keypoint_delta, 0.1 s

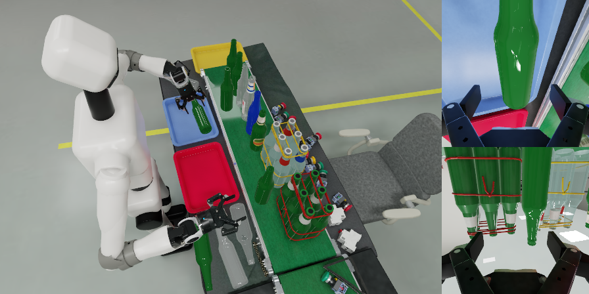R 75 985 384, 91 0 41, -41 0 91, 88. L -124 1122 962, 36 90 -23, 90 -28 33, 88. Camera 1215, 0 84 55, 100 0 0

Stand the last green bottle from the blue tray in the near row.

R500500500502500497498501505 L502505501504499503496502500
